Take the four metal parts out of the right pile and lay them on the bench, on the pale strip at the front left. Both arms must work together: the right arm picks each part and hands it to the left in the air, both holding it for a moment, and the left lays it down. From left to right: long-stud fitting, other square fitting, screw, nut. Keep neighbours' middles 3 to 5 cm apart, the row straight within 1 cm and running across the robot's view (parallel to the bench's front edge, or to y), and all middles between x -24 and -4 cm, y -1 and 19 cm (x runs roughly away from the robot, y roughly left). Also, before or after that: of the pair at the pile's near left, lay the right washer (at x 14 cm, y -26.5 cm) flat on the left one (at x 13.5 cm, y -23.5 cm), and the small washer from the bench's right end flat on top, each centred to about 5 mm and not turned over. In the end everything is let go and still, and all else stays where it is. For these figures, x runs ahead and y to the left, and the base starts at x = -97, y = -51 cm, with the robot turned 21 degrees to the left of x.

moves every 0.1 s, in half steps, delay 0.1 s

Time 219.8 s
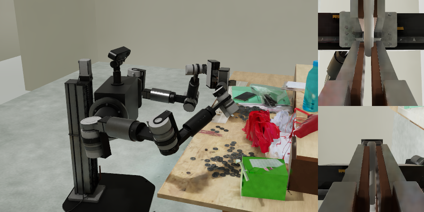C520 R583621687528508596497600492012e508651563 L575621684515492402504400509004e549698801 E482522

R500498500500500500521
hold
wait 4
R492476475
R485452447
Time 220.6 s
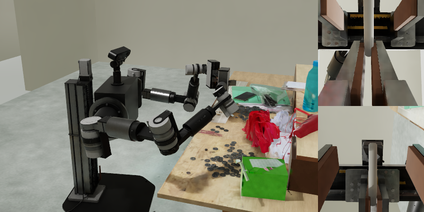C520 R583621687528508596498600492042e508651563 L575621684515492402504400509004e549698801 E482522

R491466464
R500490491
hold
hold
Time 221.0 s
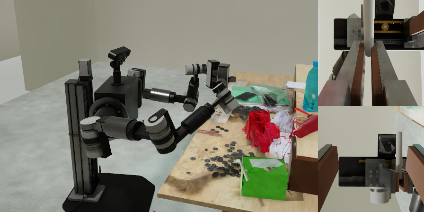C520 R581615680528508596497600492042e505648560 L575621684515492402504400509004e549697801 E482522

hold
L499506498504502498497e501496502
L499524494512502497497e504492503
L502546490520500495497e505488506
L502566490528502493497e508482507
L504586494539502492497e511476508
